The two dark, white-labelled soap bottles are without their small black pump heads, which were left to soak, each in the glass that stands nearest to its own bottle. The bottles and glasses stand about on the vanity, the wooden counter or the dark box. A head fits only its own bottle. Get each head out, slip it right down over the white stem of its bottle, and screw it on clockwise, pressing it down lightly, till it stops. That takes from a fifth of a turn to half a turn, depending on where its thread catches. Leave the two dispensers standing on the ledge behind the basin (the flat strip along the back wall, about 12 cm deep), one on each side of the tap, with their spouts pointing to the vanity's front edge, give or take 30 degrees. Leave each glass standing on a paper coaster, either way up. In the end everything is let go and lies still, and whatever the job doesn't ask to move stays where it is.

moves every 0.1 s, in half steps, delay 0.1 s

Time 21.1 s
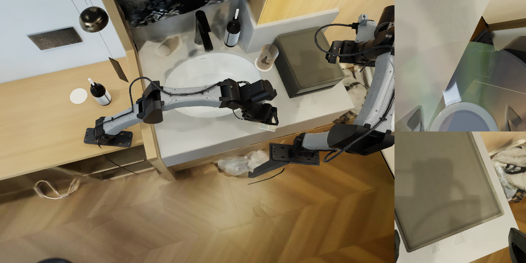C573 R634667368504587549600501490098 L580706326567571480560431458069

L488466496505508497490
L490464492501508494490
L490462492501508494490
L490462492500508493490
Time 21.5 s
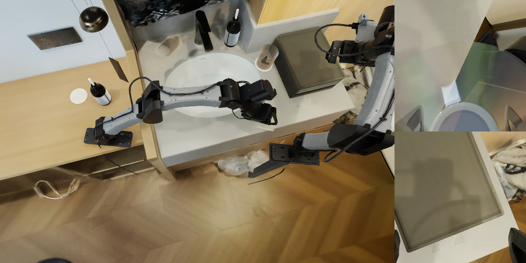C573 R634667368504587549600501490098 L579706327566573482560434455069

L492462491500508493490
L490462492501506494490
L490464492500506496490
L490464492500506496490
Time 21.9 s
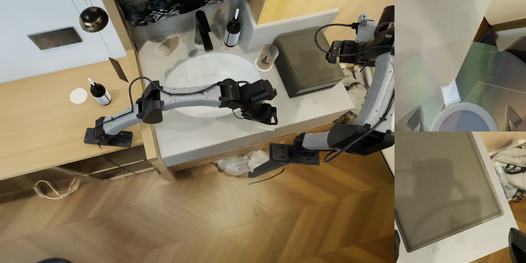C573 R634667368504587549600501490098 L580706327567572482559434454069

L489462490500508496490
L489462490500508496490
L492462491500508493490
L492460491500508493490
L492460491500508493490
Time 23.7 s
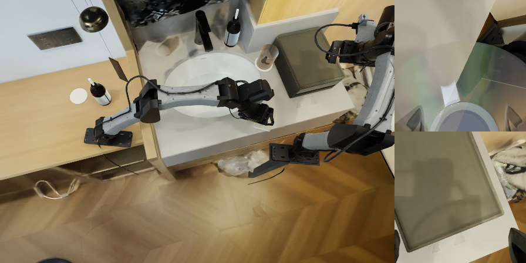C573 R634667368504587549600501490098 L576706326563575482561437453069

L330388501502536506490
L323388500502538499490
L321400490505538490490
L322414480509540485490
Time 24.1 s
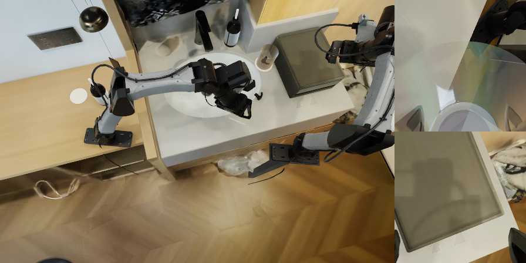C573 R634667368504587549600501490098 L548689328554581477560444443069

L325428471518540477490
L329436466526540470490
L333446464535540466490
L337454463543538463490
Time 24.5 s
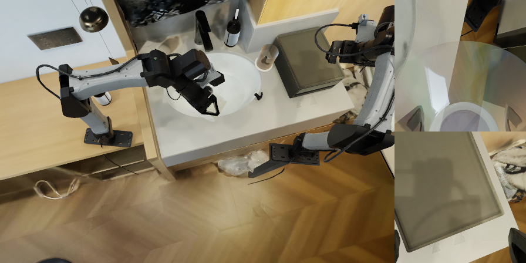C573 R634667368504587549600501490098 L520675324561576478543445428069

L335470471548534467490
L332482481554530473490
L328500493551524484490
L325512504548518493490
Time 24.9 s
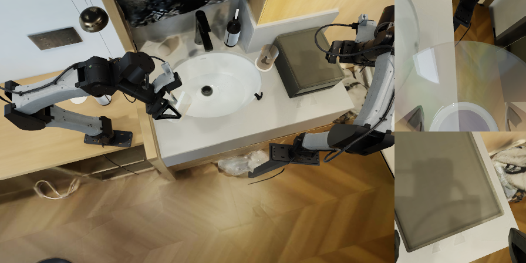C573 R634667368504587549600501490098 L492665319573567486521459411068

L337522511542506499490
L351524507534502502490
L377524507531492504490
L403518504530488502490
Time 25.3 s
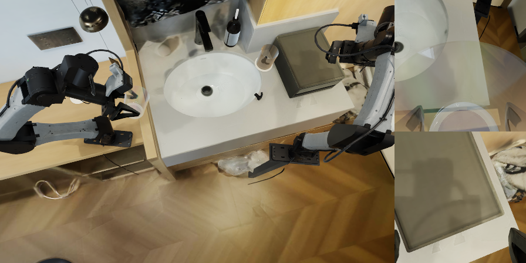C573 R634667368504587549600501490098 L464664321575566502524476406068

L425510509536482505490
L429508523541470509490
L431506537552462522490
L433504540557462530490
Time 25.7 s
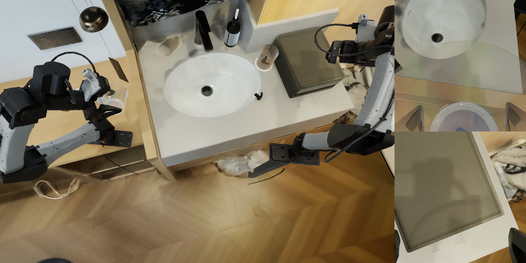C573 R634667368504587549600501490098 L445666327566567535549497413068

L432508538553466542490
L423516544544458551490
L422524556528452551490
L425534564514450548490
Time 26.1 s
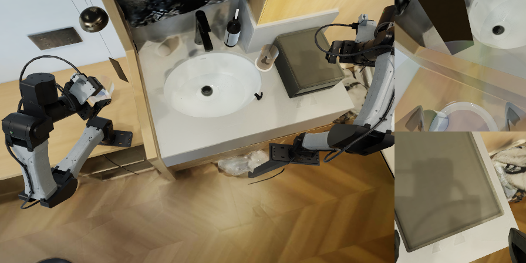C573 R634667368504587549600501490098 L433666334537562569570531435068

L438542586500462533490
L449548599494476520490
L454550621496496505490
L445558638495504496490
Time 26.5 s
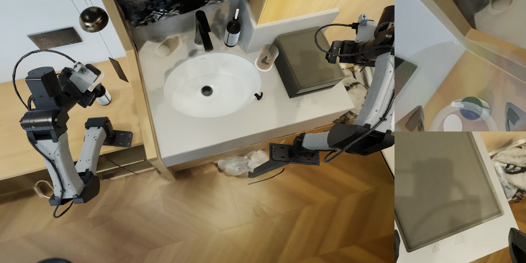C573 R634667368504587549600501490098 L421667349505558581578548460068

L437554644513534494490
L446550640526558493490
L429568609532556494490
L426580585536556494490
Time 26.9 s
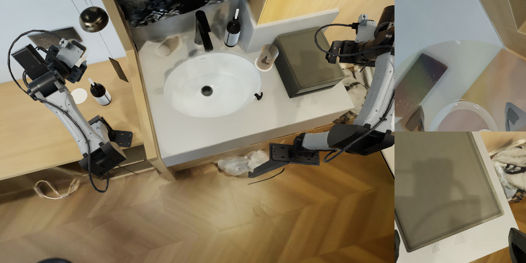C573 R634667368504587549600501490098 L405673371499554584578553466068

L425608542531542485490
L429622514529532475490
L447638479519514455490
L457640458518500442490
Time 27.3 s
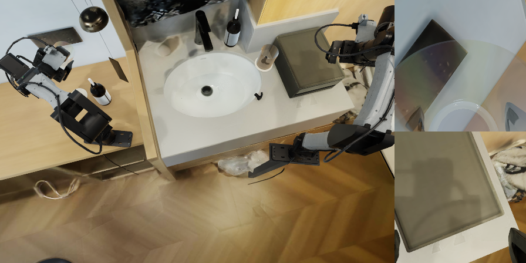C573 R634667368504587549600501490098 L383690383511545589574555463068

L484634441512486426490
L501626433512476417490
L521602440514476420490
L530584450514478425490
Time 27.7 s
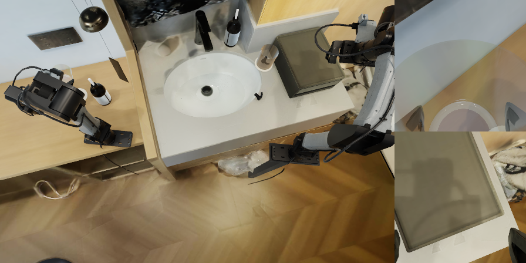C573 R634667368504587549600501490098 L370718373511542590593527476068

L536560470519488443490
L538544485519494459490
L537522495521500473490
L540508496520502476490
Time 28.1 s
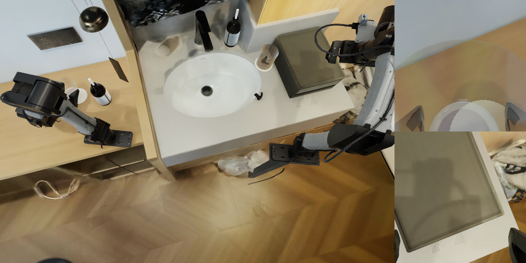C573 R634667368504587549600501490098 L370731369510541591598509485068

L537496498519502478490
L537490498519502481490
L537486498520502483490
L537486498519502481490
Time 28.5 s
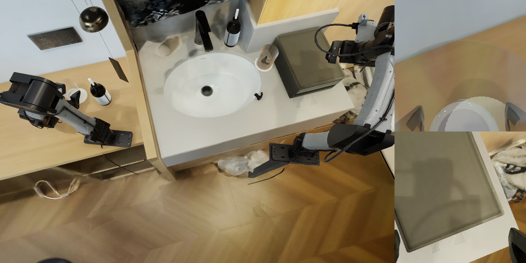C573 R634667368504587549600501490098 L370733368511540591599507485068

L537486498519502481490
L537486498519502481490
L537486498519502481490
L537486498519502481490
L537486498519502481490
L537488498519502481490
L529486501516502485490
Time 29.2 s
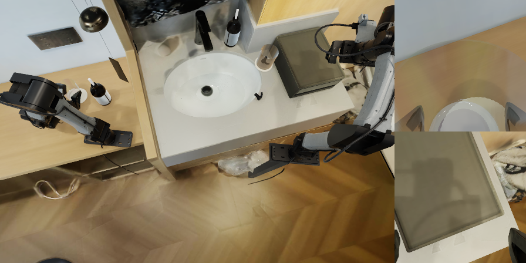C573 R634667368504587549600501490098 L371733368512539591599505485068

L518484503514502489490
L513482501514502491490
L513482501514502491490
L513484501512502493490
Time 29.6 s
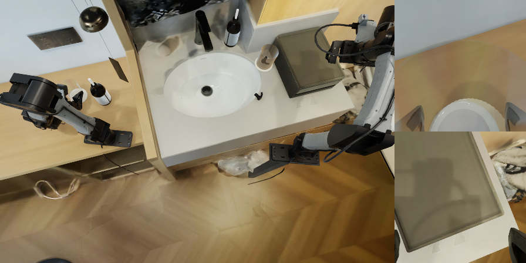C573 R634667368504587549600501490098 L373733368513537592599503485068

L511484503513502494490
L511484503513502494490
L513484501512502493490
L513484501512502493490
L511484503512502493490
L511484503513502494490
L511484503513502494490
L513484501512502493490
L513484501512502493490
L513484501512502493490
R478512499496492500461 L515490505513502494490
R457522496491486501461 L517494508513502494490
R421544491484474501481 L520502506511502491490
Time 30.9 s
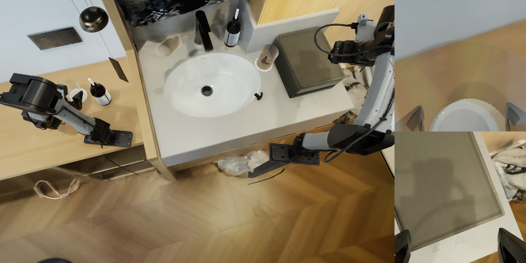C573 R633667369503587549600501493069 L372733368512537592599504486068

R398558481479466501500 L521504503510502486490
R383566472478460499500 L521502503509502487490
R380564467479460497500 L522500501507502489490
R381564464483458496500 L521500499505502490531
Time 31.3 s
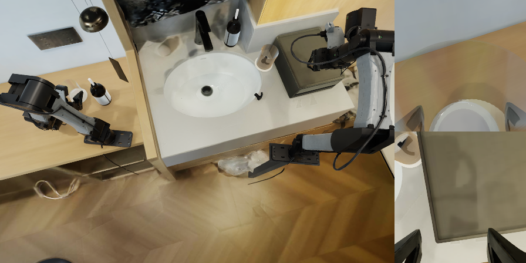C573 R614677367491592537599503516060 L372734368511534593599504487068

R383564465487458494500 L519500500505502490531
R386568461490460495500 L519500500505502490525
R387568460491462494500 L519500500504502491500
R400568457493468493500 L519500500504502491500
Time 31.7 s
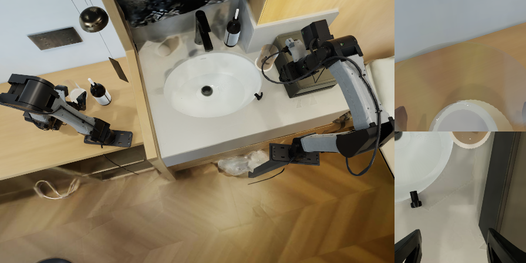C573 R594687362485595527591503540060 L372734368512533594599503487097

R411566459496472493500 L519500500505502492500
R440554469496482493500 L514488484502494492500
R464542480496490493500 L509478469500488493500
R486524492 L507458448496478498500
